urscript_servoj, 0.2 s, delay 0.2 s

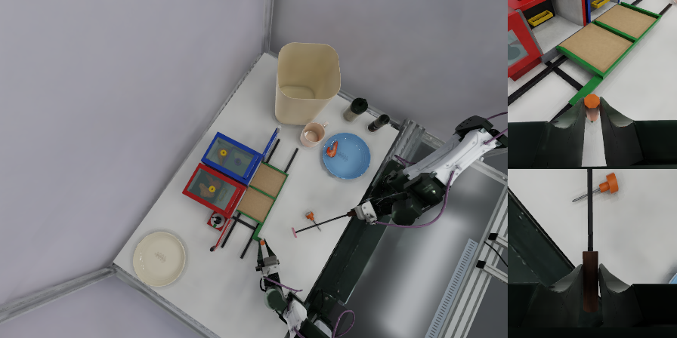R joints 76 40 26 -31 18 19, 91 -103 98, 47 59 -66, 77 -63 -2, 18. L joints -6 102 11 81 38 6, 319 172 63, 71 -68 -14, -69 -72 0, 16. Camera 405 95 986, 10 -15 -98, -84 -54 0
servoj([1.3343, 0.7047, 0.4577, -0.5326, 0.3071, 0.3282]) # right
rq_move(203) # right
servoj([-0.1031, 1.7786, 0.1891, 1.4112, 0.6590, 0.1039]) # left
rq_move(207) # left

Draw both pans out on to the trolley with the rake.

servoj([1.4041, 1.0113, 0.6704, -0.6874, 0.6573, 0.7929]) # right
rq_move(255) # right
servoj([-0.1029, 1.7742, 0.1914, 1.3829, 0.6552, 0.1094]) # left
rq_move(228) # left
